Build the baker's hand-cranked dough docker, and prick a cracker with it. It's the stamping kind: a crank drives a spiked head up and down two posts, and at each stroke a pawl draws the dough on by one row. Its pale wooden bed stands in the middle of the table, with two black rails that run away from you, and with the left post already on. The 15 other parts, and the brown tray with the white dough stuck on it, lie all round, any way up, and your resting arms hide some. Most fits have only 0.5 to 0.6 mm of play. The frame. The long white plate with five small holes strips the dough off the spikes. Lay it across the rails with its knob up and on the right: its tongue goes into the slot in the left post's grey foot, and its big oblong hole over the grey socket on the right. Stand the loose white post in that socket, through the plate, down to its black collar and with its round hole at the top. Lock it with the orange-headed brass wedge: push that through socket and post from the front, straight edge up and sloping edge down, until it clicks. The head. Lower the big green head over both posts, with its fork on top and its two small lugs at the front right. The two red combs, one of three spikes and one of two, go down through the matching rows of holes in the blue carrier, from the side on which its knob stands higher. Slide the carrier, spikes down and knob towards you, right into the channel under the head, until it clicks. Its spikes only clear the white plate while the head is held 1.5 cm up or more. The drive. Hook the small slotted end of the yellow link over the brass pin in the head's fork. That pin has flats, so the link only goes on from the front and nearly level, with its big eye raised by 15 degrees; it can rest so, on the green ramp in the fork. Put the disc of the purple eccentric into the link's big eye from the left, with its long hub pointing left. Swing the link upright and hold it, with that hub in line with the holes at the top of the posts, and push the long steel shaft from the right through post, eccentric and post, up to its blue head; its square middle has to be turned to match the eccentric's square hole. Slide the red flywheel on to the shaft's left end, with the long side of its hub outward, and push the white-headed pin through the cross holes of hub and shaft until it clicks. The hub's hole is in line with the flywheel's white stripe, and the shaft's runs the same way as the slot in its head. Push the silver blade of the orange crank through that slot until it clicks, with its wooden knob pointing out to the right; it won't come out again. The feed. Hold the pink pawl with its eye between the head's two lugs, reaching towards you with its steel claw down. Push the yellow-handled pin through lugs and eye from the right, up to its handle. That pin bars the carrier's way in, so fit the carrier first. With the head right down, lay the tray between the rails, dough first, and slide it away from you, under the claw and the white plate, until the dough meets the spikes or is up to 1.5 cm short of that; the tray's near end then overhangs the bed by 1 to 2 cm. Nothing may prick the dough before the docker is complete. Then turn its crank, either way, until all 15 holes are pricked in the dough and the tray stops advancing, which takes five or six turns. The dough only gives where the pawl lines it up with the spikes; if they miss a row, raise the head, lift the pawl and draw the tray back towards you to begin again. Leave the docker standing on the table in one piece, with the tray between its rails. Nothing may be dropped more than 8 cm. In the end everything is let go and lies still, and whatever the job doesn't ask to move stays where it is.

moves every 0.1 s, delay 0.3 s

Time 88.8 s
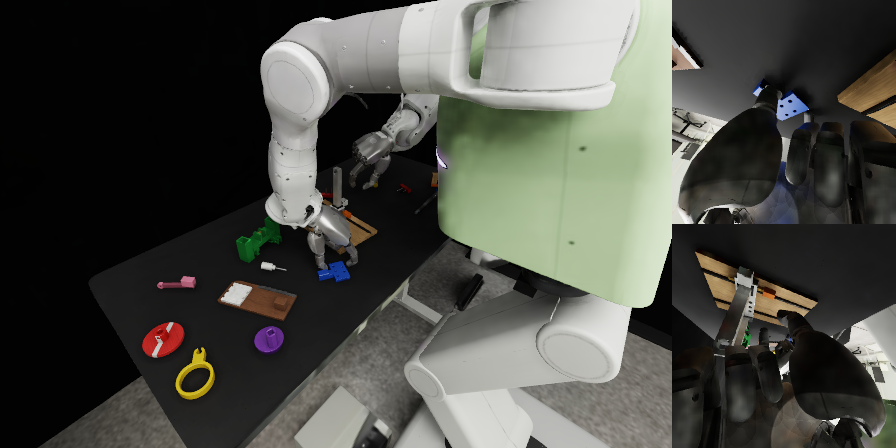C535 R517612460466594491589535528027e596511485 L498638400499600500594500533052e490519372

L500500500501500500490
L501500499501500500465
L500500499500500500468
L499500500499500500468
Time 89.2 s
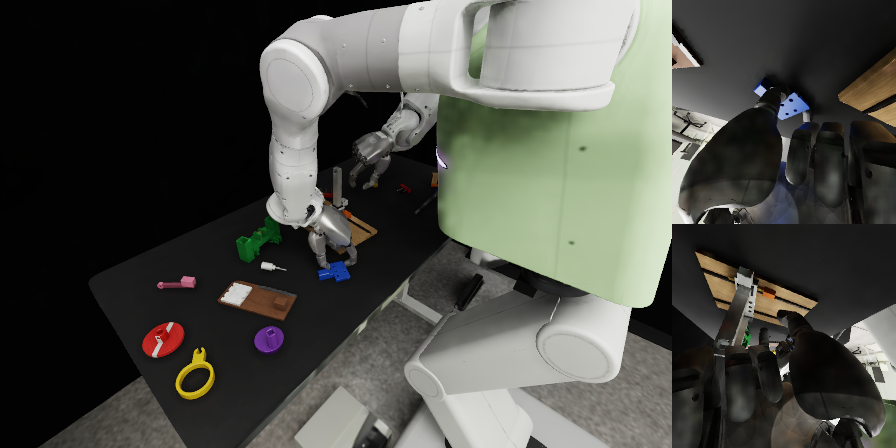C535 R517612460466594491589535528027e596511485 L498637400499600500594501533036e490518372

L500500500500500500468
hold
hold
hold
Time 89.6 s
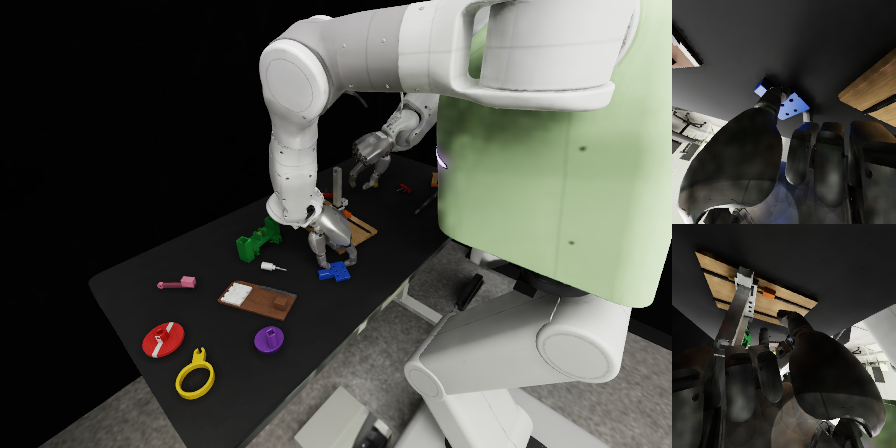C535 R517612460466594491589535528027e596511485 L499637399499600501594501533036e490518372

L500493500
L500486500
L499477501
L499471500
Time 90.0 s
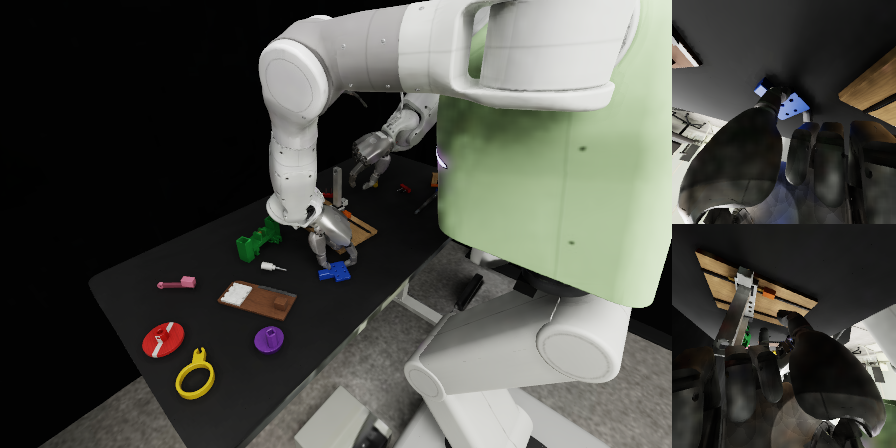C535 R517612460466594491589535528027e596511485 L499637399499600501594501533036e490517371

L498476501
L498482501
L499490500
L499497500
